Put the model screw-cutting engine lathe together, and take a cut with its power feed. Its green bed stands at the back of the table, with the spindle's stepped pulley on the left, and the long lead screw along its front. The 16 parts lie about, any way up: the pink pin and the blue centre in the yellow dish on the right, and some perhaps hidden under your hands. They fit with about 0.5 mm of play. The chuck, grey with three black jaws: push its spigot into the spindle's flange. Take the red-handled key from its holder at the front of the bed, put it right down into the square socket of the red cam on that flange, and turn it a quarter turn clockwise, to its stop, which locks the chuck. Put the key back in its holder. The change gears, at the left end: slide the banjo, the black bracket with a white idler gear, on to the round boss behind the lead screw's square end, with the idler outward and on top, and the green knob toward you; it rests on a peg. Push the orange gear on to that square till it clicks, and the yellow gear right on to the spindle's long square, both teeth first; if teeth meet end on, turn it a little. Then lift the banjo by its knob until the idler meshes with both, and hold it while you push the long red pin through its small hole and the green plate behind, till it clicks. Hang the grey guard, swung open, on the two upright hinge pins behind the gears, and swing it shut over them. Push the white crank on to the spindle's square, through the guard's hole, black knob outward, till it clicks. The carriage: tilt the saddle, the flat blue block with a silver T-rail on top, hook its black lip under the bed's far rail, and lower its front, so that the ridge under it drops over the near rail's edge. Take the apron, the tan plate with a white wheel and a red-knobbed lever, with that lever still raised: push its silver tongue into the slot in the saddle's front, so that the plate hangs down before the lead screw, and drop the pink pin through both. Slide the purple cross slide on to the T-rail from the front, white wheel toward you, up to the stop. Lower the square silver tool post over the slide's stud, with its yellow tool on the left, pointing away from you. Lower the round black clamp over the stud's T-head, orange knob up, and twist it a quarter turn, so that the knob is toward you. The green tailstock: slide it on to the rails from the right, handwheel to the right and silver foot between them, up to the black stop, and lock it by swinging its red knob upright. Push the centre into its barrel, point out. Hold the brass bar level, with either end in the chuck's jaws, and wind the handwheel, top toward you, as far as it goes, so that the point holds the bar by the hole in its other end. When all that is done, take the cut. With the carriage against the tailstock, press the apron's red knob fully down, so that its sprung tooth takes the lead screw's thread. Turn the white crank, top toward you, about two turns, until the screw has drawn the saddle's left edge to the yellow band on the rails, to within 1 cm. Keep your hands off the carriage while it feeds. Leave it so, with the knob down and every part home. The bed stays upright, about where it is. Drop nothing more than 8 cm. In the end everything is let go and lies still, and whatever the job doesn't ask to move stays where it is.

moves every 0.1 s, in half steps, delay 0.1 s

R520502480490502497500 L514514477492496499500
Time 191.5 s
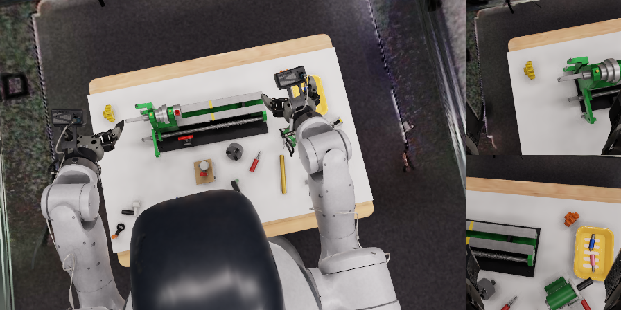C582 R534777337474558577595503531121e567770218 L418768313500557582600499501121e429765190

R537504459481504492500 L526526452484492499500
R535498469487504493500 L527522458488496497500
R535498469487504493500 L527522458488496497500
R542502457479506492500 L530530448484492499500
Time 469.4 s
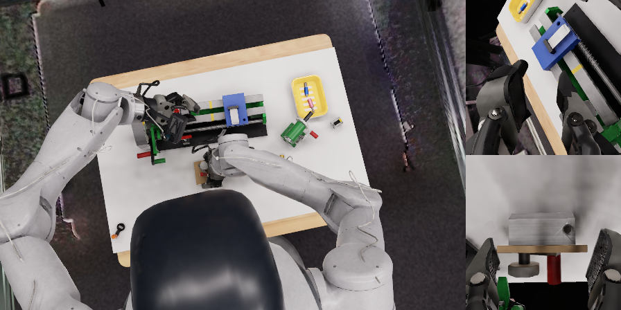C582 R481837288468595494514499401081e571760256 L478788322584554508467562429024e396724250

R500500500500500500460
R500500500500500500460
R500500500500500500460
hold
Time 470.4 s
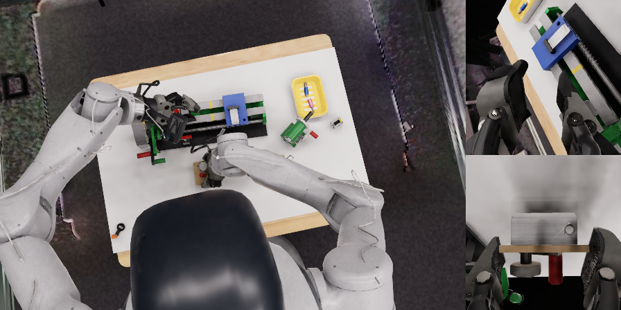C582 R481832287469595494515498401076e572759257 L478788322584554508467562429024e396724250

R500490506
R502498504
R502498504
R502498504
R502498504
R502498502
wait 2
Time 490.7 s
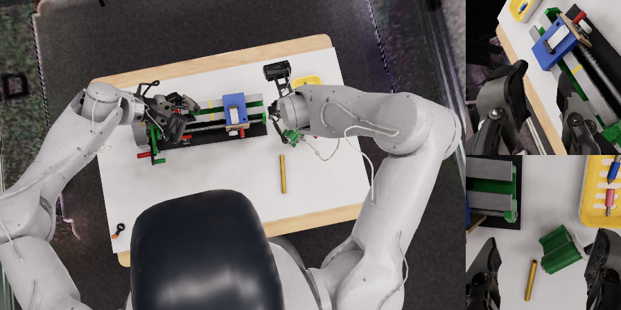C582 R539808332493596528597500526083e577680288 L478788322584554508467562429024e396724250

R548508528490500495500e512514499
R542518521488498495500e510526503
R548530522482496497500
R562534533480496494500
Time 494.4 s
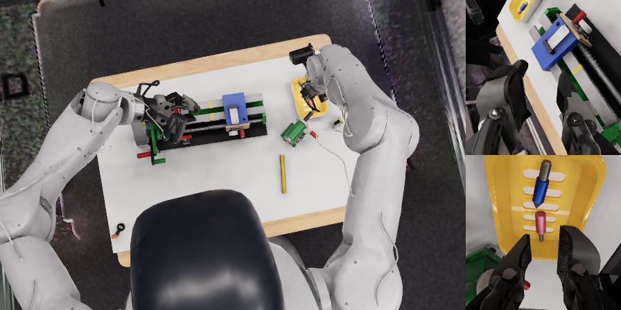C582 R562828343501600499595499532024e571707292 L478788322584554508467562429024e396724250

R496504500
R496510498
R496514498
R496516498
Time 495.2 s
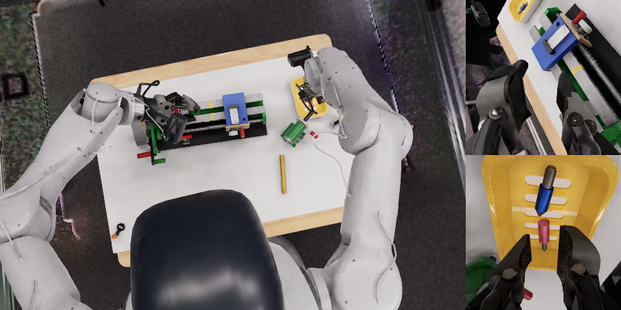C582 R561832343501600499595500531024e569711291 L478788322584554508467562429024e396724250

R498512498
R498514500
R498516500
R498510500
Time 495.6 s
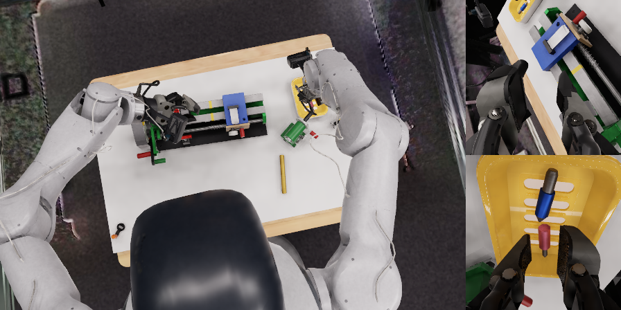C582 R561835342501600499595500531024e568713291 L478788322584554508467562429024e396724250

R500510500
R500510502
R500512500
R498510500
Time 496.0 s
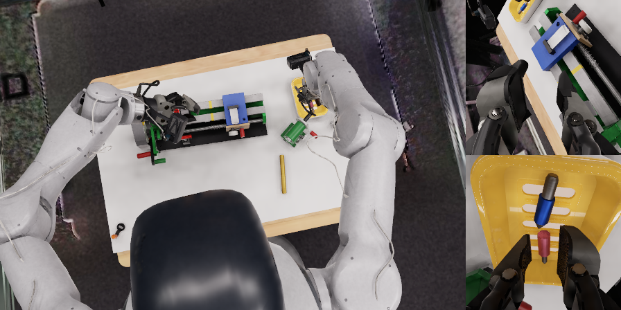C582 R561837343501600499595500531024e568715291 L478788322584554508467562429024e396724250

R498506500
hold
hold
hold
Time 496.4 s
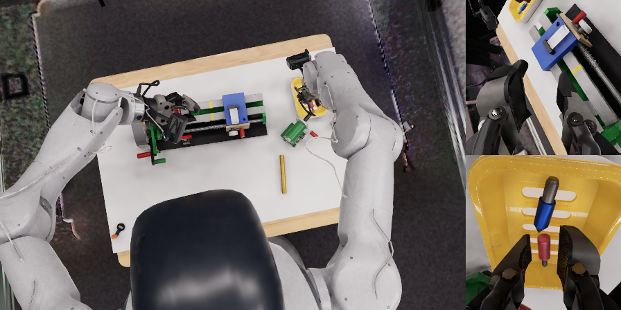C582 R561838343501600499595500531024e567717290 L478788322584554508467562429024e396724250

R500502498500500500476
R500502498500500500476
R502500498500500500488
R500500500500500500490
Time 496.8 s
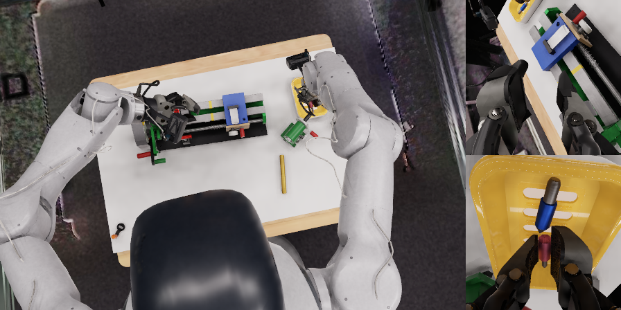C582 R561838343501600499595500531011e567716290 L478788322584554508467562429024e396724250

R500500500500500500490
R502500498500500500490
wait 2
R502486500
R502470500
R506460504
R505458506
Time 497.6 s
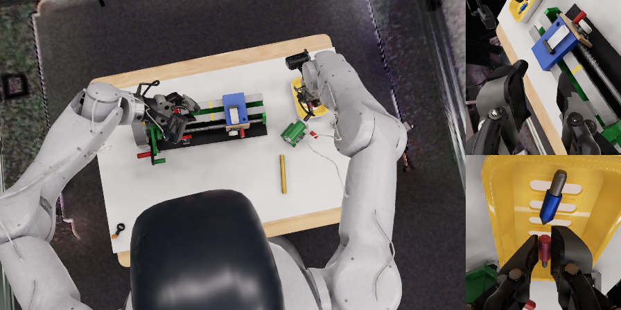C582 R560835342500600499595500531011e568713291 L478788322584554508467562429024e396724250

R506474504
R506488504
R506498500
R506498500
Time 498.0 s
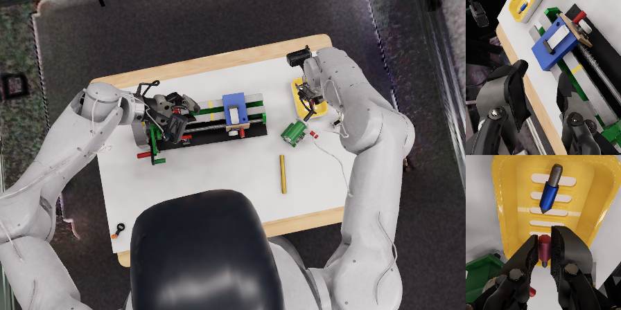C582 R560831342500600499595500531011e570708291 L478788322584554508467562429024e396724250

hold
R504498502
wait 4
R526472504513496507490
R550446508527492516490
R550434502528492522490
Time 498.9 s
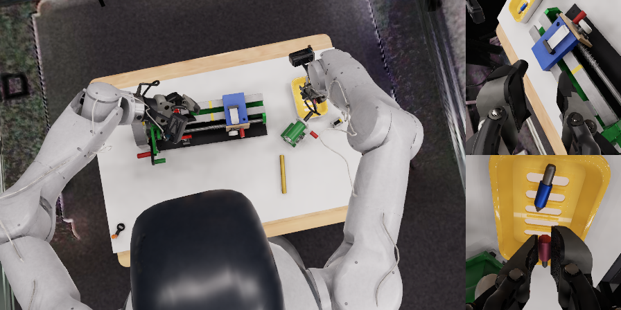C582 R563827344497600506594501535011e575704290 L478788322584554508467562429024e396724250

R536438497526492522490
R517446493526492522490
R505450492528492522490e580468450
R489454487528490522490e574480448
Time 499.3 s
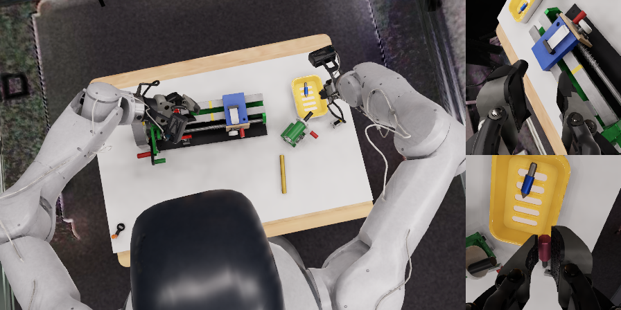C582 R569816344481595526590507543011e591692283 L478788322584554508467562429024e396724250

R477458484528492524490
R467462481528490524490
R462468479526490522490
R456472476526492522490
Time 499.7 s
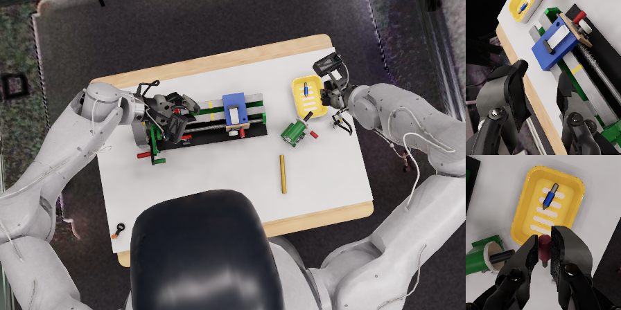C582 R564808342463583543585510552011e603689274 L478788322584554508467562429024e396724250

R450474476528490522490
R448480474526490522490
R446484472526490522490e522532480
R442486471526490522490e515538485
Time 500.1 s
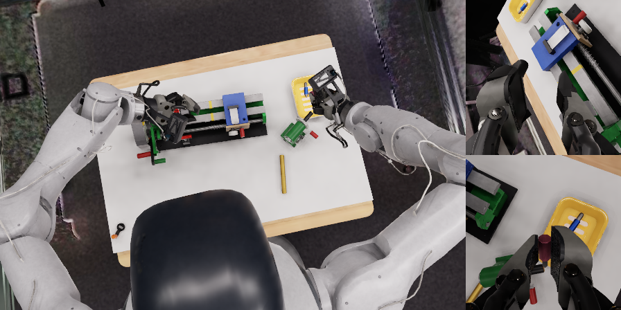C582 R554802338448565556578511561011e608692270 L478788322584554508467562429024e396724250

R440488473526490522490
R434494471526490520490
R430500468526488520490
R424506468524486520490
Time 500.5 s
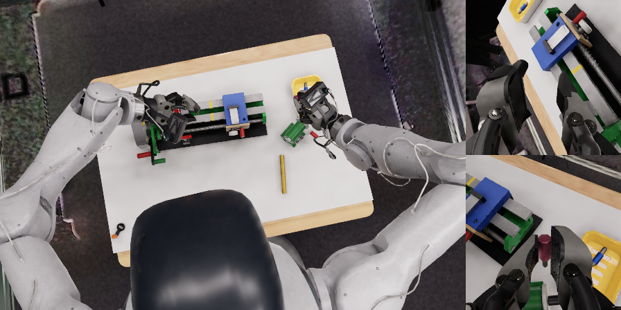C582 R541798334435542563572508569011e609700270 L478788322584554508467562429024e396724250

R426510472523488518490
R444510477513492511490e479546514
R444512477513492511490e477548512
R437508483521492516490
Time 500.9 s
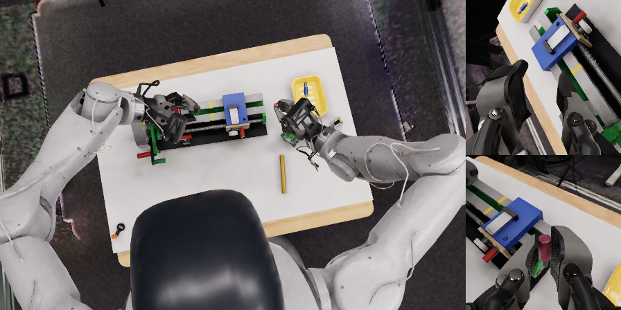C582 R529799330427525564566505575011e603710274 L478788322584554508467562429024e396724250

R437514479517492513490
R437516479513492511490
R443514483513492511490
R447514484511494509490
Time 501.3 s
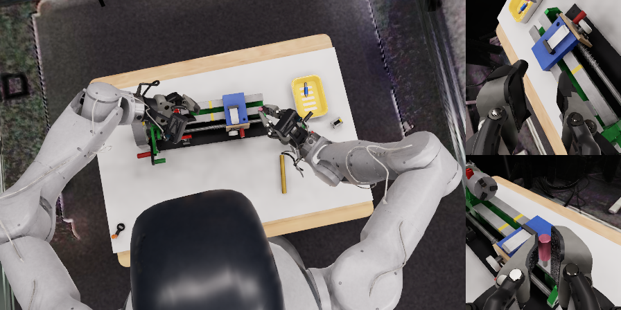C582 R517800327422509562562501578011e596720277 L478788322584554508467562429024e396724250

R457512486509496507490
R465508489507496507490e482534495
R478506494504498504490e493524491
R490512497
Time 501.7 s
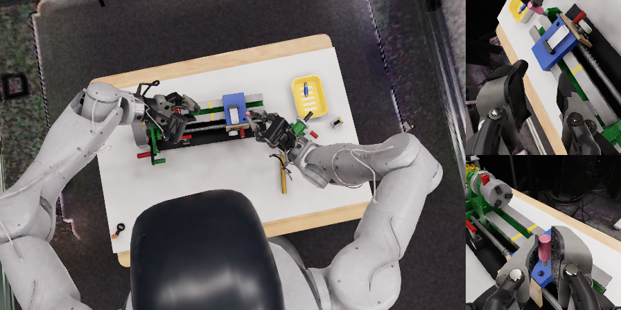C582 R510802325420501560560498580011e590727278 L478788322584554508467562429024e396724250

R494514500
R496514500
R496514500
R496516500
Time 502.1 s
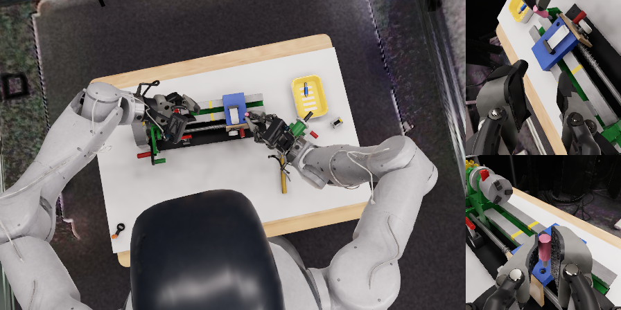C582 R509804325420501560560498580011e589729277 L478788322584554508467562429024e396724250

R494516498
R496510500e501516490
R496502500e505512490
hold
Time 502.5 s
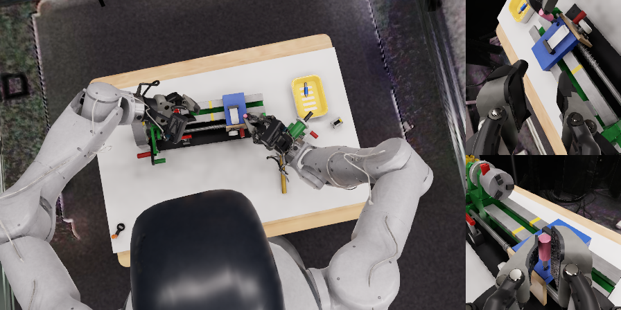C582 R508807325420501560560498580011e588732277 L478788322584554508467562429024e396724250

hold
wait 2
R498502500
R496504500
R496506500
